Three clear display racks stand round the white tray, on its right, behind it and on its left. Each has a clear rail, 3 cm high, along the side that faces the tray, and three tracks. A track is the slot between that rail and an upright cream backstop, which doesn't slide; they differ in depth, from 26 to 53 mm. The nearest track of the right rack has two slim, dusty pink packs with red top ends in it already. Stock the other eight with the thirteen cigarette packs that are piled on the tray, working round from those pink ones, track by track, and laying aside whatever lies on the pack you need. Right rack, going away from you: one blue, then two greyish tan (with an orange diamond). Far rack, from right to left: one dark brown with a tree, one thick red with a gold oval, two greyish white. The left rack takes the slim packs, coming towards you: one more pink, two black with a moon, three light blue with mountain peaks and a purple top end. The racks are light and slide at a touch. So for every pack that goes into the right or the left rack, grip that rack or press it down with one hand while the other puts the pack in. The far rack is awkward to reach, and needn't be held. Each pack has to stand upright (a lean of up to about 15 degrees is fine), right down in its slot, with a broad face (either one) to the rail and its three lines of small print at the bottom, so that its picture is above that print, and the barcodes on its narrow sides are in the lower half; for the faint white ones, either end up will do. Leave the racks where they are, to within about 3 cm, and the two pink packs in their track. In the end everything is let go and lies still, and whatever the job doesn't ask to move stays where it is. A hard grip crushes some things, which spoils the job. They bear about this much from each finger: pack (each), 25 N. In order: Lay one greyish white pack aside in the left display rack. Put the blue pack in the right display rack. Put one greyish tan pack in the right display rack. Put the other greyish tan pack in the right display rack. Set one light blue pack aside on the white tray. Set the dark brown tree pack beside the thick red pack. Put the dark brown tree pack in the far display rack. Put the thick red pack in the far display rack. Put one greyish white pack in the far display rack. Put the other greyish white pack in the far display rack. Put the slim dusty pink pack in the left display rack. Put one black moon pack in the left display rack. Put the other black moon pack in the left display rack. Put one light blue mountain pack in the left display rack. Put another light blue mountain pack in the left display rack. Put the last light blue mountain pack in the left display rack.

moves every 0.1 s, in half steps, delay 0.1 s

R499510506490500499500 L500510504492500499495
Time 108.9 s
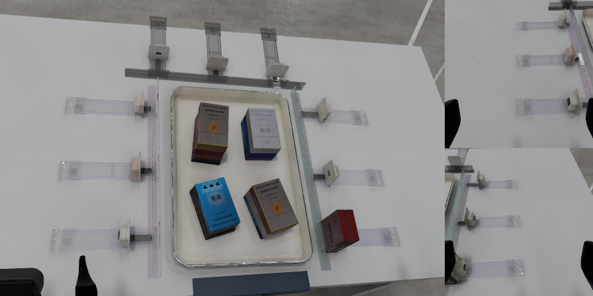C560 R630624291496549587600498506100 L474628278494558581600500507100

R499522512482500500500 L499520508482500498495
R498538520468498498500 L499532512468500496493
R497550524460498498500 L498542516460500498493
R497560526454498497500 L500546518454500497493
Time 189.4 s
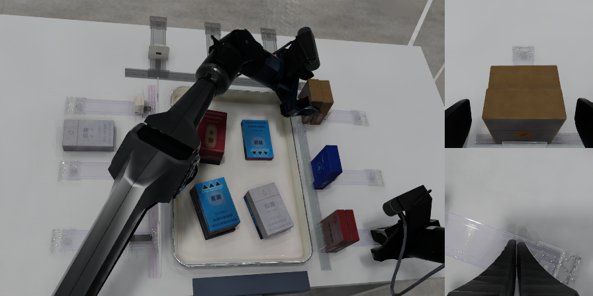C560 R620679308481591537589500545000 L587659372587549503505497400082

R486484484493496505500 L468470498
R482452498495498508500 L443436492498496504500
R480422514497500508500 L425404488495490508500
R470394555507506511500 L414386480490478515500
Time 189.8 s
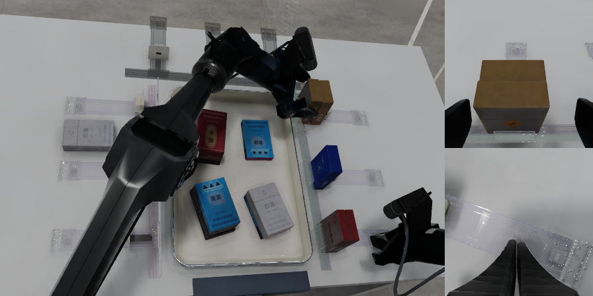C560 R618677305478592532589505546000 L583656370586551502505494400082

R459382580513510513500 L411382472487470523500
R442382588514510520540 L401396471487462525500
R432382585514508522540 L392406476487458525500
R417390575506504521540 L381418483490454521495
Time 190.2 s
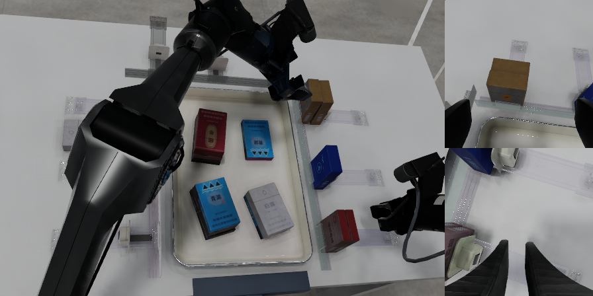C560 R611660316473589536590510542022 L569637365579560511521490403082

R404398566500504522540 L370424489492450519495
R404422546494500515532 L380438495496454516493
R408442528489498509516 L394450498499460512494
R412456516487496505500 L404458497499464510500
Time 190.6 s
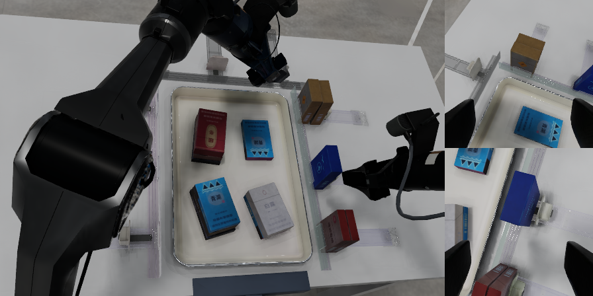C560 R596648325465587534589520541075 L551625363568568526544489411074

R436466511492496503500 L430470500499474506500
R435480503488496499500 L430470498499474506500
R428490494485492492500 L422470493501470506500
R415494488481492488500 L411466490501466506500
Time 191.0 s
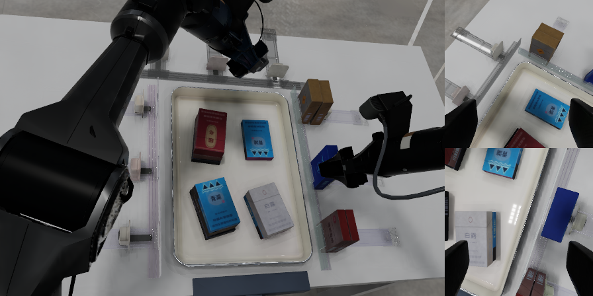C560 R585646325465590525588523541077 L540621362561571534557490418072

R436492493489494491500 L428472494502474504500
R439496491491498489500 L428472492502474504500
R431502486491498487500 L423474485502470504500
R419508483490498483500 L412474480501466506500
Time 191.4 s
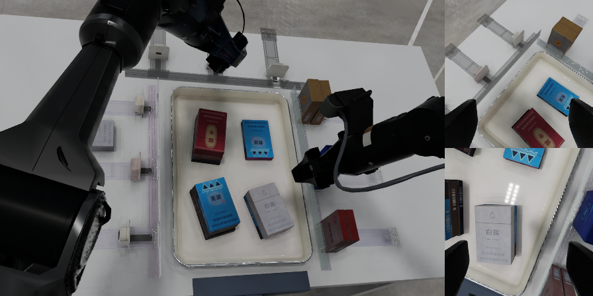C560 R574648323471595514589520542077 L529616360554573542568491427072

R437502487493498489500 L429476488502472504500
R437500487497500490500 L431480484502472504500
R429500486499502490500 L426482478502470504500
R417504483501504488500 L417482471502466504500
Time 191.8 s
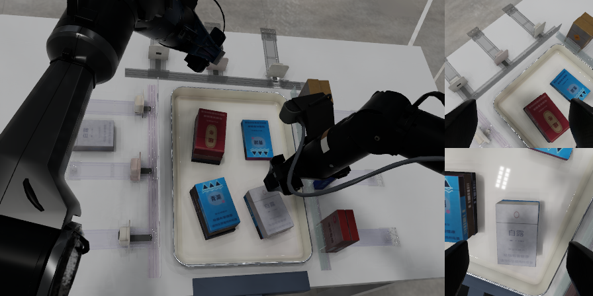C560 R564651319480598508590514542077 L518613357546574549578493438072

R437498487501502492500 L434482478502474504500
R437500487503504494500 L434486475502474504500
R431504484504504496500 L431490468502470504500
R420508481505508494500 L420492459502466504500
